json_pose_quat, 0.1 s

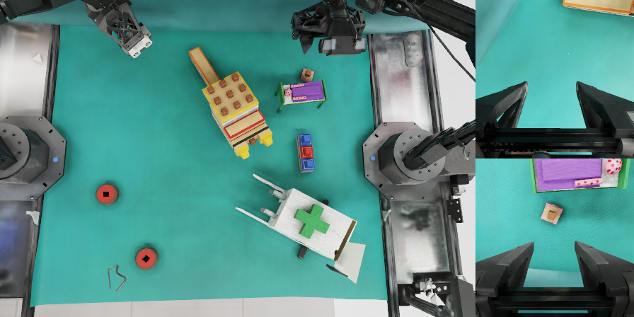R 252 -236 128, -15 0 -99, -7 100 1, 48. L 233 176 197, 15 -17 -97, -78 -62 -1, 56. Camera -145 -12 826, 18 -5 -98, 0 -100 5
{"right": {"position": [0.252, -0.236, 0.128], "rotation": [0.077, 0.035, -0.996, -0.002], "gripper": 0.048}, "left": {"position": [0.233, 0.176, 0.197], "rotation": [0.044, 0.895, -0.431, 0.105], "gripper": 0.056}}

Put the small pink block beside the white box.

{"right": {"position": [0.247, -0.241, 0.103], "rotation": [0.104, 0.035, -0.994, 0.007]}, "left": {"rotation": [0.044, 0.895, -0.431, 0.106]}}
